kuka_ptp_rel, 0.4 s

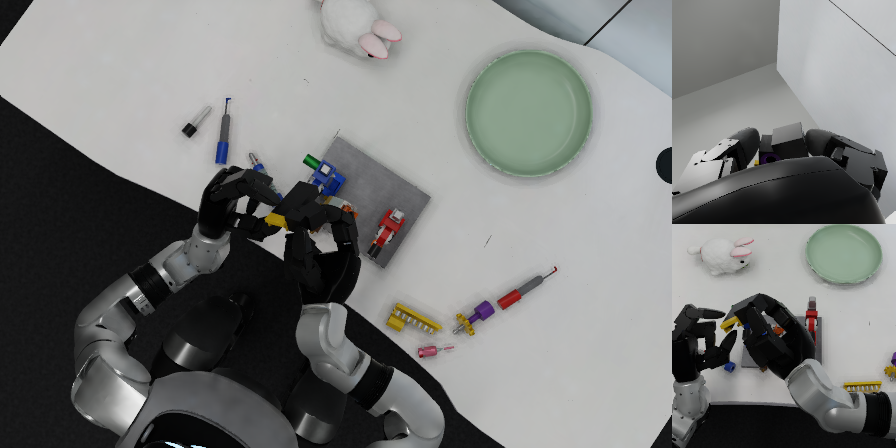R joints -43 -26 69 -23 91 -34 -65, 303 44 259, 48 62 62, 85 -14 -51, 38, tips -11 51 135, -12 97 133, -47 33 64. L joints -7 27 -24 6 -6 -42 39, 292 94 229, 32 -88 35, 55 48 69, 26, tips 5 65 124, 8 99 131, 44 39 55. Camera 242 -26 1392, 6 4 -100, 50 -87 0

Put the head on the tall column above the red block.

R: GRIP(0.0)
L: PTP_REL {A1 -0.81, A2 -0.79, A3 -0.28, A4 -0.20, A5 0.62, A6 1.23, A7 0.36}
L: GRIP(22.3)
